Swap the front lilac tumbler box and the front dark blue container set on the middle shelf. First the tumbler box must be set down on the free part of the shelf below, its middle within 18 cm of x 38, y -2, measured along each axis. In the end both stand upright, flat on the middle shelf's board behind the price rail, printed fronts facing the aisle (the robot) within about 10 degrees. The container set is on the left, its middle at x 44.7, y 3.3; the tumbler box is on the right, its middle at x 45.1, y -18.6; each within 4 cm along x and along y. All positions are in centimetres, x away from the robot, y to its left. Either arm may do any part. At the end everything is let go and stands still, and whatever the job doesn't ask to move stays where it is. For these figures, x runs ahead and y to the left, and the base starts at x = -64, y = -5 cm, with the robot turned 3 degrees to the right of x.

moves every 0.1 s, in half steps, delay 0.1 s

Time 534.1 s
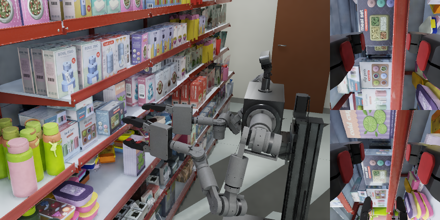C520 R471684723402500520500600499106e603701763 L449684669418500558497600497106e559717547 E500515

R508524504 L511526507
R507522502 L510522505
R509520501 L508522506
R508524504 L509524508
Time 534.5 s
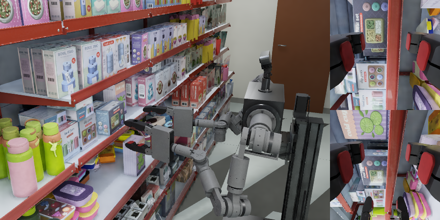C520 R472689723402500520500600499106e605702764 L452689671418500558497600497106e563719547 E500515

R508526504 L511526507
R507522502 L508522506
R507522502 L506522506
R506524505 L509524508
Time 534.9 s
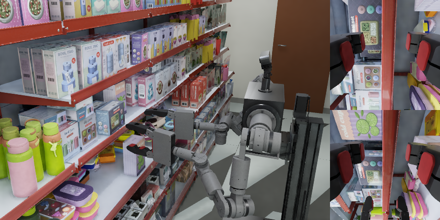C520 R474694724402500520500600499106e607704765 L453694672418500558497600497106e567721548 E500515

R506526505 L509526508
R505522503 L506522506
R505522503 L507522508
R506524505 L507524508
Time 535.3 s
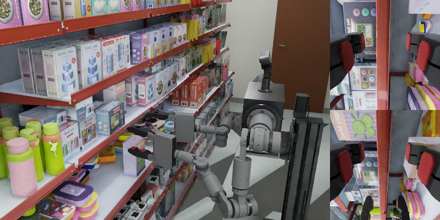C520 R475699725402500520500600499106e609706766 L455699674418500558497600497106e571722549 E500515

R506526505 L507526508
R505522503 L506522506500502500500
R503522503 L507522508
R504524505 L507524508
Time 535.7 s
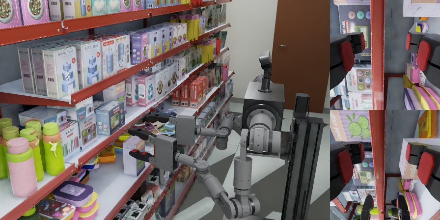C520 R476704726402500520500600498106e611707767 L456704675419500558497600497106e574723550 E500515

R506526505 L507524508
R503522503 L505522509
R503522503 L505522509
R504524505 L505524509
